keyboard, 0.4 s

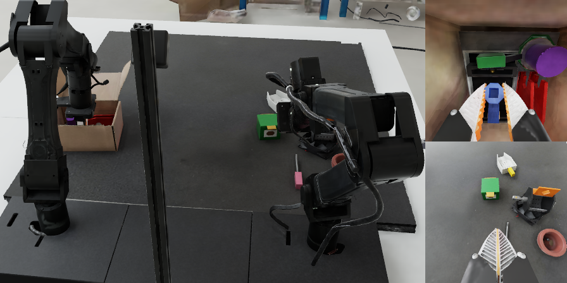R 191 660 985, -4 71 71, 100 0 6, 0. L -351 774 1119, -8 100 1, -4 -1 100, 21. Camera 813, 0 59 81, 100 0 0

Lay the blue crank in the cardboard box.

L> f1 z15
